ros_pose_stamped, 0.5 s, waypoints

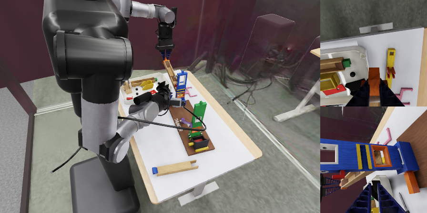R 329 71 124, 78 51 -37, -19 -38 -91, 12. L 430 387 141, -1 -5 -100, 99 -13 -1, 16. Camera -19 -605 821, 26 64 -72, 92 -38 0
right_pose: {position: {x: 0.3288, y: 0.0711, z: 0.1240}, orientation: {x: -0.768, y: 0.312, z: -0.318, w: 0.460}}
right_gripper: {position: 0.0120}
left_pose: {position: {x: 0.4301, y: 0.3867, z: 0.1409}, orientation: {x: 0.751, y: 0.660, z: -0.021, w: 0.013}}
left_gripper: {position: 0.0159}

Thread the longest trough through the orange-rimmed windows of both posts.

right_pose: {position: {x: 0.3289, y: 0.0712, z: 0.1243}, orientation: {x: -0.768, y: 0.311, z: -0.318, w: 0.460}}
right_gripper: {position: 0.0118}
left_pose: {position: {x: 0.4279, y: 0.3727, z: 0.1384}, orientation: {x: 0.751, y: 0.660, z: -0.020, w: 0.013}}
left_gripper: {position: 0.0000}
